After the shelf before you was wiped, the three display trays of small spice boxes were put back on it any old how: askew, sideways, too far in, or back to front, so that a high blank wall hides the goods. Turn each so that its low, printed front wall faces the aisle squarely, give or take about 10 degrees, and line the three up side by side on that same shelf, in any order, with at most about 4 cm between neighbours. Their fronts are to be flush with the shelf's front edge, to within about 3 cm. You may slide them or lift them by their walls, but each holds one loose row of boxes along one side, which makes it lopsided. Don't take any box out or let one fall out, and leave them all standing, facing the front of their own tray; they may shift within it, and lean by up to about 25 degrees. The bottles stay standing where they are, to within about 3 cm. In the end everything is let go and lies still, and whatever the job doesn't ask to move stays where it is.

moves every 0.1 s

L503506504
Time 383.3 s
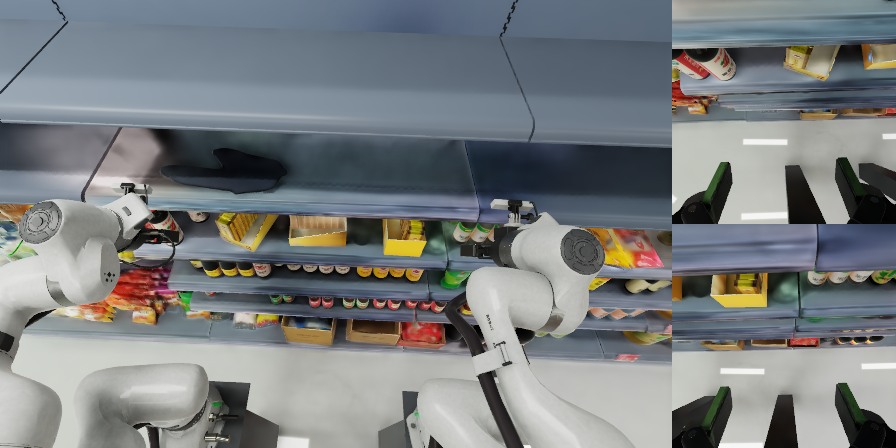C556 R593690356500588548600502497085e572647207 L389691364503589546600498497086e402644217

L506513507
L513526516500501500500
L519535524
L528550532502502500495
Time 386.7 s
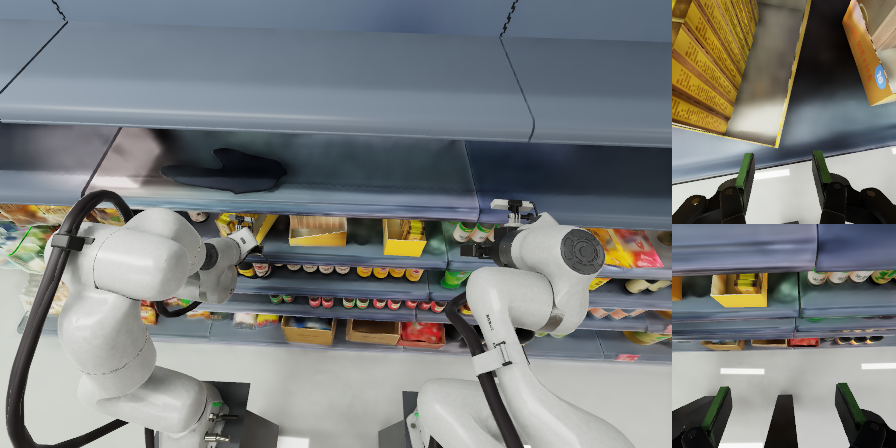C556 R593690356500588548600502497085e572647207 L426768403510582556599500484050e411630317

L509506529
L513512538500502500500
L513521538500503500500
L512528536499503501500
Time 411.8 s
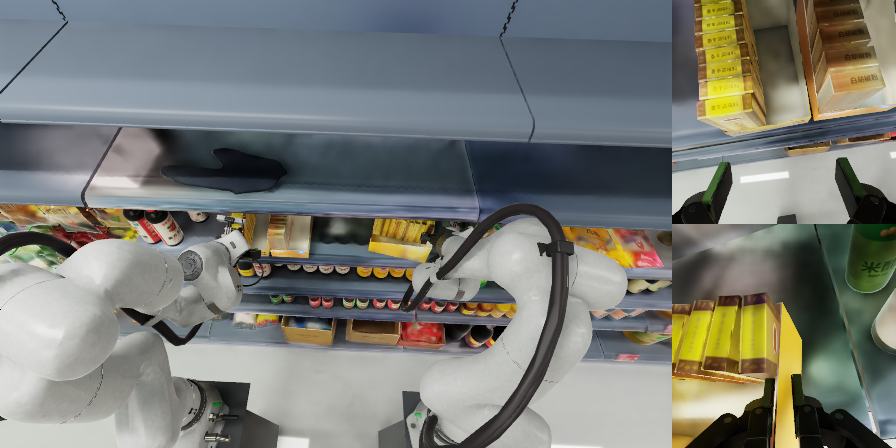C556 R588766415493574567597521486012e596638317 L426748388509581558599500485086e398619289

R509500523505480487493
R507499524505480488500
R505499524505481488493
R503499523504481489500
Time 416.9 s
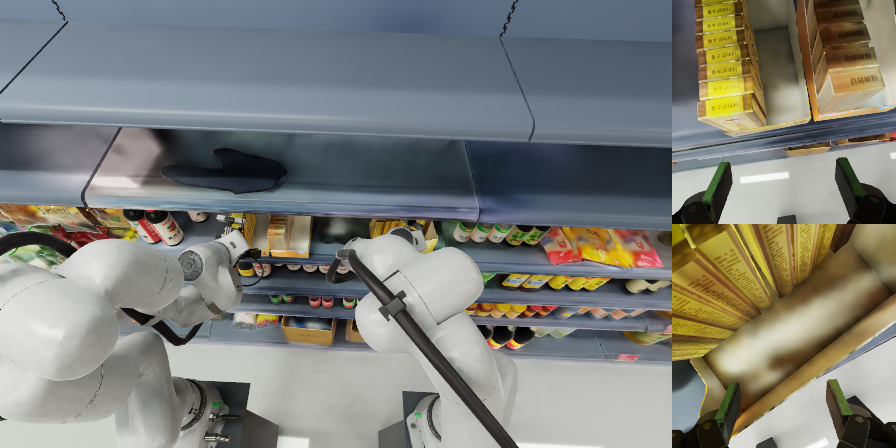C556 R555775403512591540587509452067e535639304 L426748389509581558599500485086e398619289

R516500507502501497478
R517501505501501497488
R517501504501501496500e499505506
R518501503502500495494
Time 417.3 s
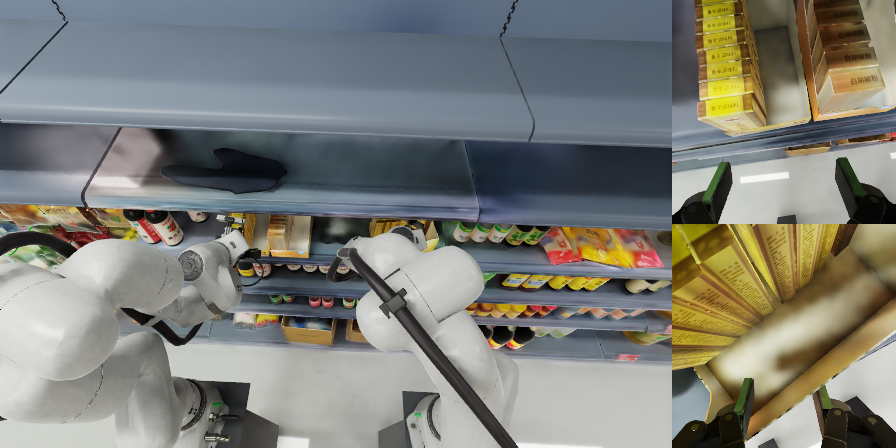C556 R556775404513591540587509451050e535639305 L426748389509581558599500485086e398619289

R519502503503501495494
R522500503505501493486
R524500502506501492491
R527498504507500491480
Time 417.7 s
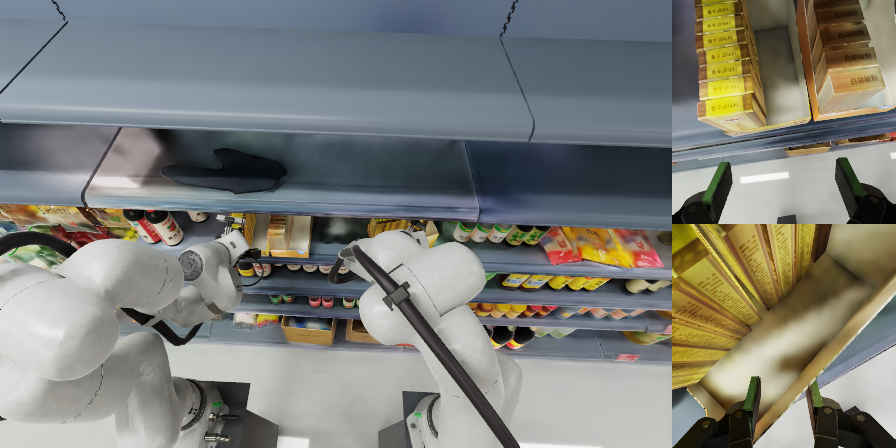C556 R559775405517588545586509450037e537640308 L426748389509581558599500485086e398619289

R529499504506500490485
R530498505506500490480
R531498507505500489486
R528498509505500489483
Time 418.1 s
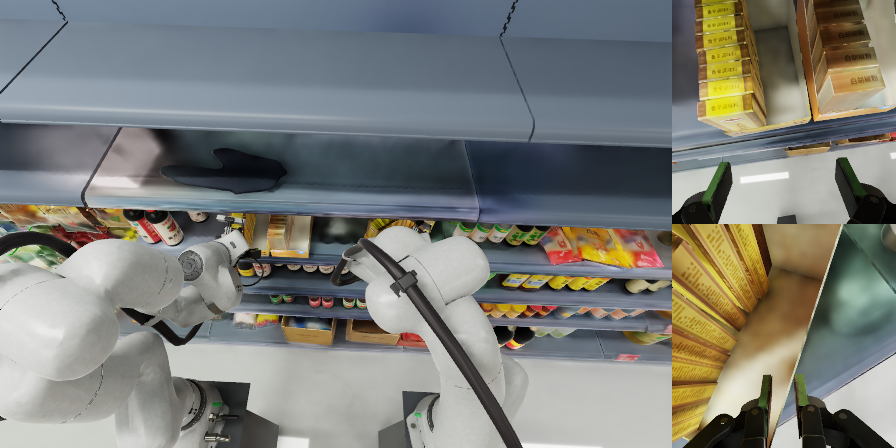C556 R566775407524583550586506449016e540641313 L426748389509581558599500485086e398619289

R527497511505500489488
R521497512504499490485
R518496513504500491491
R514496511503499493493
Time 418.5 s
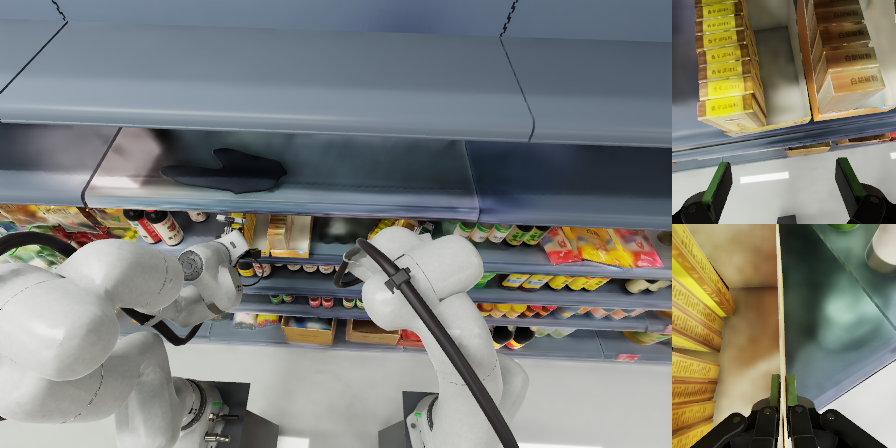C556 R570774408529580552586503448003e539643314 L426748389509581558599500485086e398619289

R512496510502499495500
R511496508502500495500
R511496508502500495500
R511496508502500495497
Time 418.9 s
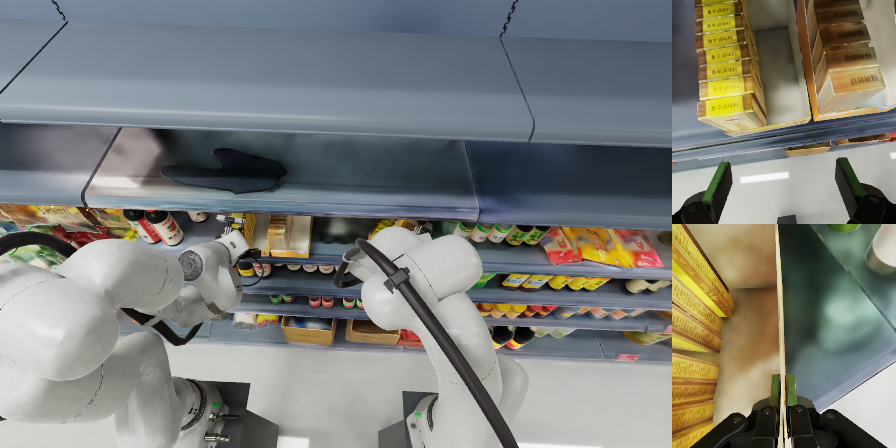C556 R570774409529580552586502449003e538644315 L426748389509581558599500485086e398619289

R511496508502500495497
R511496507502500496497
R509497505501500497497
R506497503
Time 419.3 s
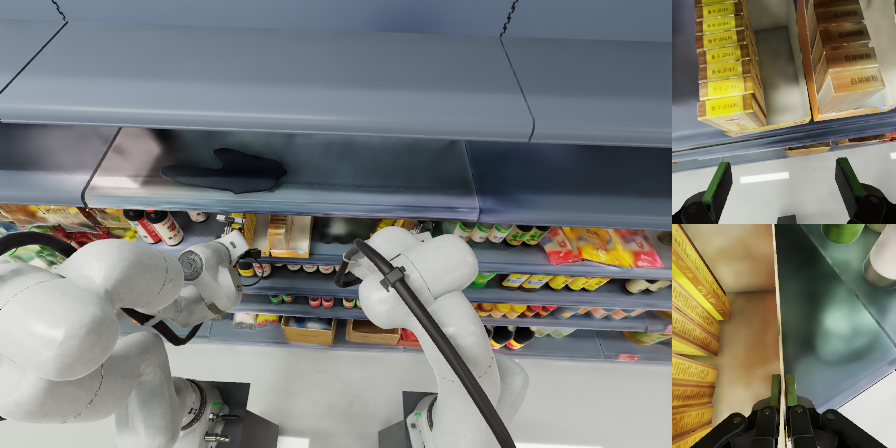C556 R572774411532578554586500449003e537645316 L426748389509581558599500485086e398619289

R503497501
R502497500
R500498499
R499498498
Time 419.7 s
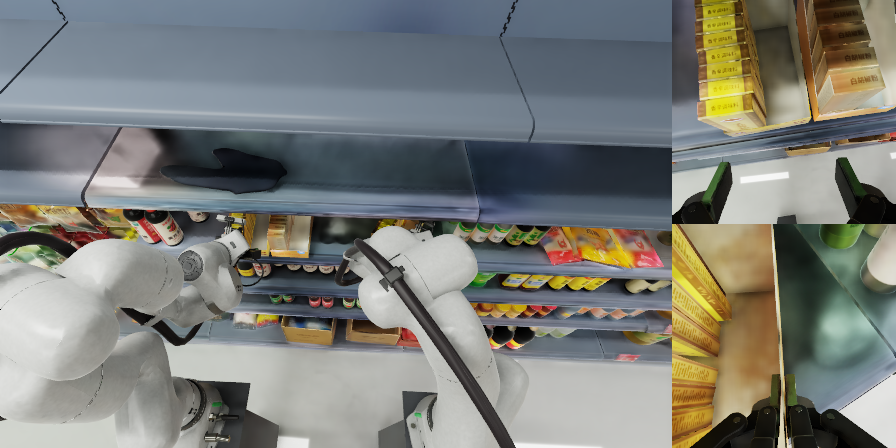C556 R573774411532578554586499449003e537646316 L426748389509581558599500485086e398619289

R499499498
R499499498
R498499498
R498499498
R498499498
R499499499
R499499499
R499499499
R499499499
R499499499
R499499499
R499499499
R492494500500498500497
R485489502500496500497
R471485504501492500497
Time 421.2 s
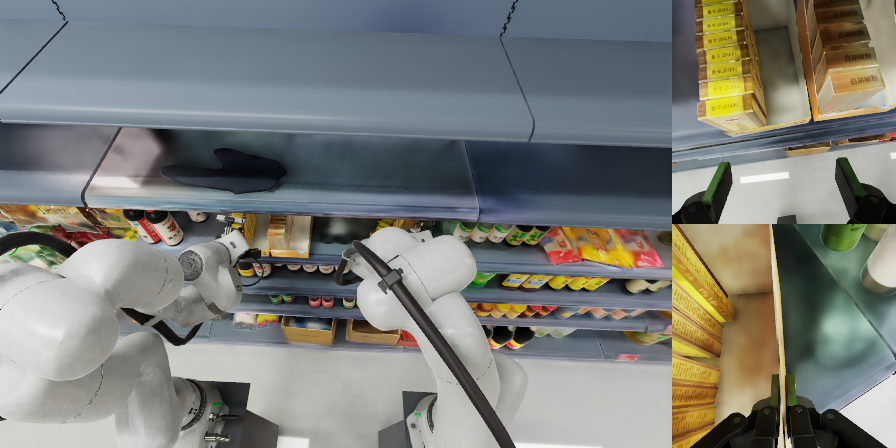C556 R571772411532577554587499450003e536645314 L426748389509581558599500485086e398619289

R459483506501490500497
R447484510503487500497e490493484
R438487514504485500497
R433490517504483500497
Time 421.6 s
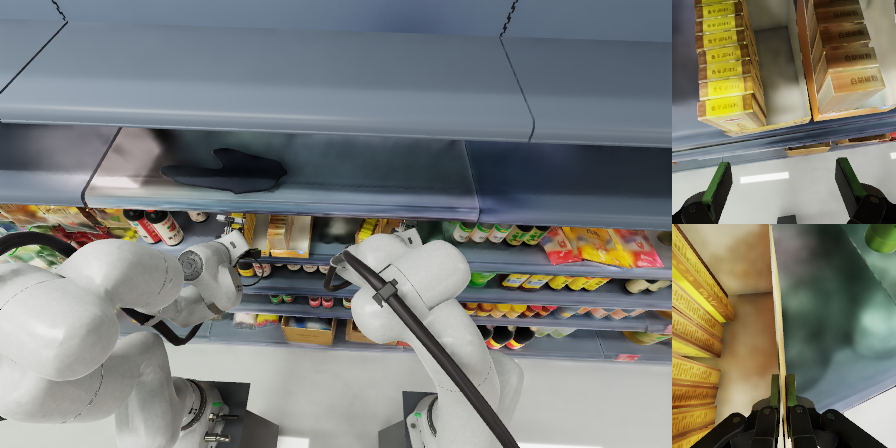C556 R556770412525577559593498462003e533644310 L426748389509581558599500485086e398619289

R431492520505483500497
R430492524506483500497
R429492526507483500497
R431493527507484500497
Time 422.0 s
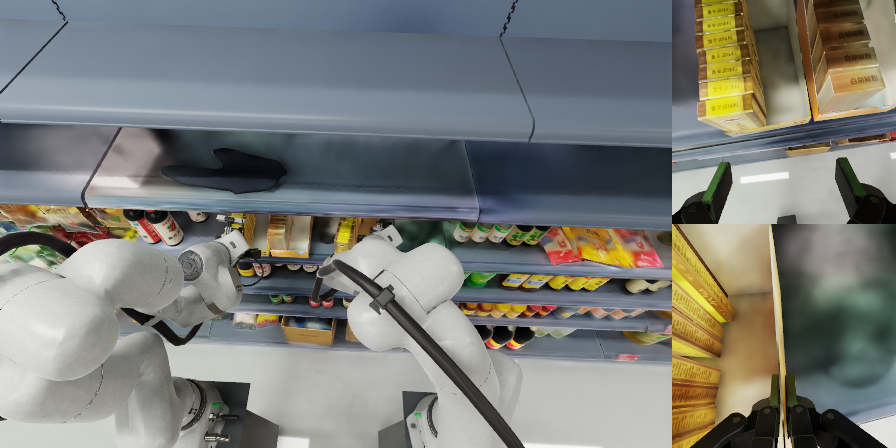C556 R536769414514576564598499480003e531644308 L426748389509581558599500485086e398619289

R434495527507485500497
R442498526507488500497
R449499525507489500497e483518505
R463505522506492500497
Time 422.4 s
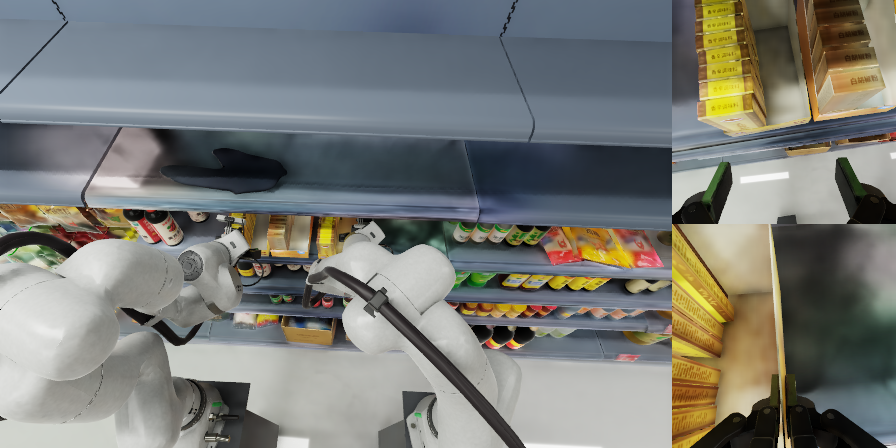C556 R520768417505574568600499493003e528646308 L426748389509581558599500485086e398619289

R474510519505495500497
R486514516504498500497
R491515514504500501497
R492511514504500501497
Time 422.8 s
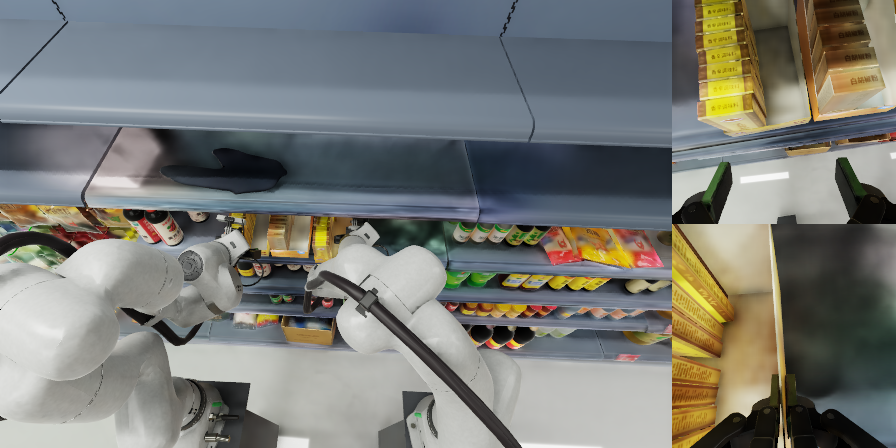C556 R517771419504573568600498496003e526650309 L426748389509581558599500485086e398619289

R492506513504500502497
R492505512503500502497
R492505511503500502497
R492505510503500502497
